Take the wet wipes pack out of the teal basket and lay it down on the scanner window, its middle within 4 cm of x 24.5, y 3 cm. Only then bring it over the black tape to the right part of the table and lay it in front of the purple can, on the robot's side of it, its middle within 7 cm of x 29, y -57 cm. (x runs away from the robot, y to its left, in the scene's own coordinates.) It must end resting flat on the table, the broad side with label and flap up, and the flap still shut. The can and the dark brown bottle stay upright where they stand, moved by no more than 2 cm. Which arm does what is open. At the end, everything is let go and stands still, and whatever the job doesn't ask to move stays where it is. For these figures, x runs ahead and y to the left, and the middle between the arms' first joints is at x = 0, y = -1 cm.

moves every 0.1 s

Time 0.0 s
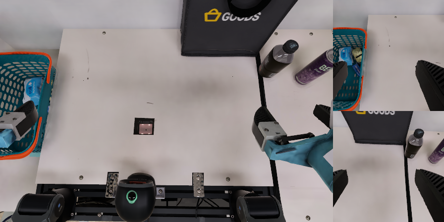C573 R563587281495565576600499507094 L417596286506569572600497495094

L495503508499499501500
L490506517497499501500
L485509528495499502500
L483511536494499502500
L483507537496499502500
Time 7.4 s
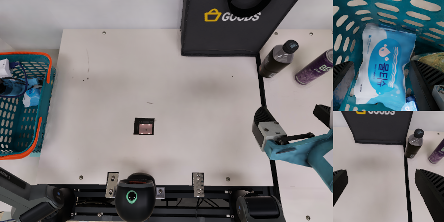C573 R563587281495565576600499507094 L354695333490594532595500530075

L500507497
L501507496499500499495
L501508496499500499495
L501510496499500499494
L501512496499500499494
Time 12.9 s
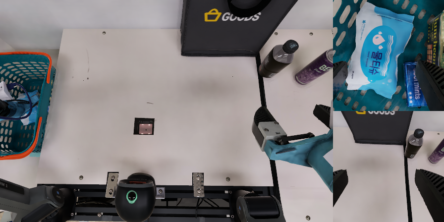C573 R563587281495565576600499507094 L357696311484594529587500550094

L496499505497504504500
L495500506495506505500
L496503506493507505500
L497504506492508505500
L499504503494505503500
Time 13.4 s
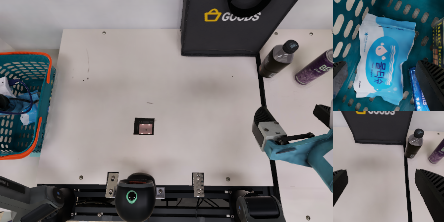C573 R563587281495565576600499507094 L354695314479595524590509542094

L499504503494505504500
L498505504494506504500
L498504504495505503500
L500506502496503502500
L501509501497501501500
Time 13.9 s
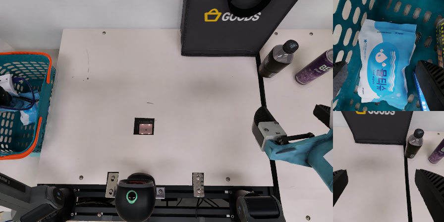C573 R563587281495565576600499507094 L353696315476595520592516536094

L502511500
L501509500
L501508500
L501508502
L501509502
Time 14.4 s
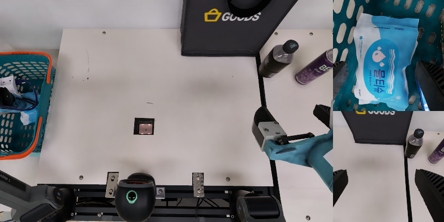C573 R563587281495565576600499507094 L353699314476595517592517536094

L501507503
L501504504
L501502504
L502502504
L502502503501501500467
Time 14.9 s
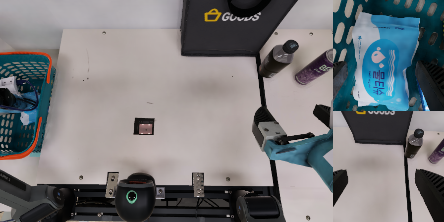C573 R563587281495565576600499507094 L353700314475595517592517536088

L502502503501501500467
L501502503501501500480
L501501503501501500484
L501501503501501500485
L501501503501501500486
L501501503501501500486
L500501503
L500501503
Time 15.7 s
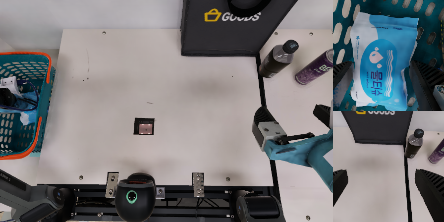C573 R563587281495565576600499507094 L353700314476595517592517536077

L500501502
L500501502
L500501502
L500501502
L500501502
L500501502
L500501502
hold
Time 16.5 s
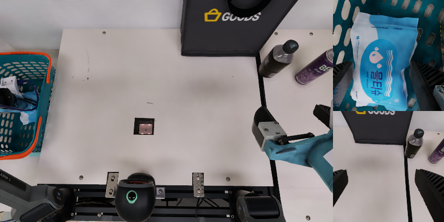C573 R563587281495565576600499507094 L353700315475595518592517535076

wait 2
L501490499
L501479497
L502466494
L502454492
L502442490500501500490
